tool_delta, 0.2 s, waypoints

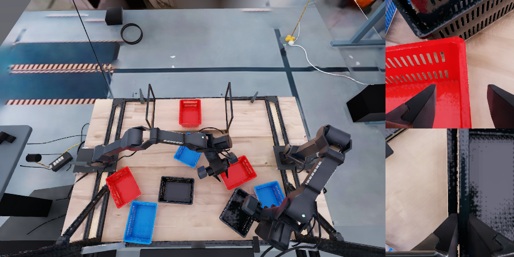R 244 820 -7, -32 95 -7, -79 -23 56, 5. L 132 844 160, 43 63 -65, -90 21 -39, 34. Camera 916, -1 90 44, 100 1 0

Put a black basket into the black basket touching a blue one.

R497497514500500500495 L491503508501500499501
